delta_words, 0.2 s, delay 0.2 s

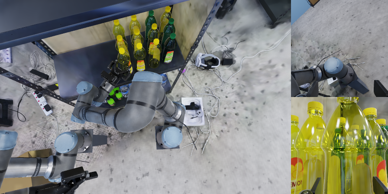R -120 843 457, 59 -15 79, 80 -1 -60, 80. L -164 539 -149, 77 64 7, -29 45 -84, 87. Camera 1677, 0 97 26, 100 0 0

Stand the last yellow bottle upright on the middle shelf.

R left 24 up 1 near 31 tipaway 0 close 1 L tipaway 0 open 1
